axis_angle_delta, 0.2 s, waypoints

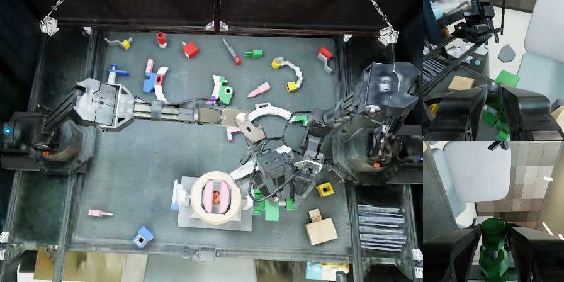R -172 -227 124, -96 27 -3, -2 3 100, 28. L -172 -159 213, -78 -43 -45, -49 87 1, 12. Camera -254 -10 1008, 27 1 -96, 4 -100 0

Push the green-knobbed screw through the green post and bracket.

right position: 0.2 0.6 0.0; rotation: 0.91 -0.25 -0.34 0.3; gripper: 0.0
left position: 0.0 0.1 -0.2; rotation: 0.97 -0.14 -0.18 0.5; gripper: 0.0
